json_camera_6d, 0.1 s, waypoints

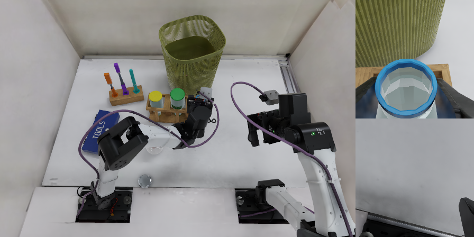R 287 52 784, -16 -9 98, 96 -23 14, 86. L 94 -78 956, 15 -80 58, 99 12 -9, 42. Camera 940, -1 -50 -87
{"right": {"position": [0.287, 0.052, 0.784], "rotation": [-0.216, -0.969, -0.120, 0.963, -0.232, 0.140], "gripper": 0.086}, "left": {"position": [0.094, -0.078, 0.956], "rotation": [0.001, -0.588, -0.809, 0.989, 0.120, -0.086], "gripper": 0.042}}

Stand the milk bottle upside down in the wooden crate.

{"right": {"position": [0.275, 0.027, 0.769], "rotation": [-0.031, -0.976, -0.216, 0.977, -0.075, 0.200], "gripper": 0.086}, "left": {"position": [0.092, -0.092, 0.928], "rotation": [0.001, -0.588, -0.809, 0.989, 0.120, -0.086], "gripper": 0.028}}
